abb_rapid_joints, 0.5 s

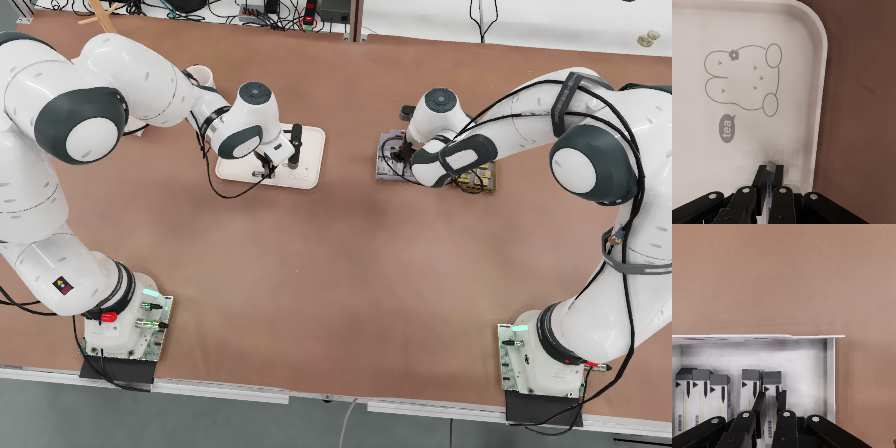R joints 35 26 0 -127 -12 161 48, 476 -184 23, 16 0 -99, 0 -100 0, 14. L joints -39 21 1 -135 7 156 44, 407 219 26, 2 4 -100, -100 -5 -2, 10. Camera -210 -8 1085, 41 2 -91, 9 -100 2
T_ROB_R: MoveAbsJ [35.3,26.4,0.0,-126.7,-12.1,161.2,48.3], vmax, fine, tool0;
T_ROB_R: g_MoveTo 14.1;
T_ROB_L: MoveAbsJ [-38.6,20.6,0.6,-135.4,6.7,155.7,44.0], vmax, fine, tool0;
T_ROB_L: g_MoveTo 9.9;

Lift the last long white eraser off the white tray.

T_ROB_R: MoveAbsJ [35.4,27.2,0.0,-125.5,-12.5,160.5,49.0], vmax, fine, tool0;
T_ROB_R: g_MoveTo 29.1;
T_ROB_L: g_MoveTo 0.2;
